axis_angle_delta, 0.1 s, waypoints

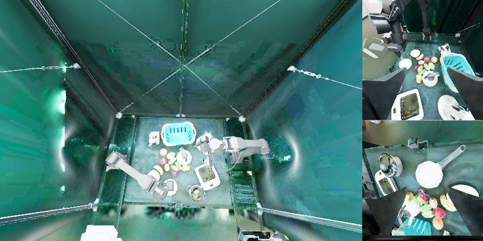R 197 -102 150, 2 35 -94, -2 -94 -35, 86. L 21 107 357, 4 -78 -63, -100 -5 0, 86. Camera 234 -13 1262, -44 3 -90, 2 100 2

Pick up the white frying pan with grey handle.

right position: 7.1 -4.2 -7.4; rotation: -0.21 0.48 -0.85 45.0; gripper: 8.6
left position: 0.0 0.0 0.0; rotation: -0.70 0.52 0.49 0.1
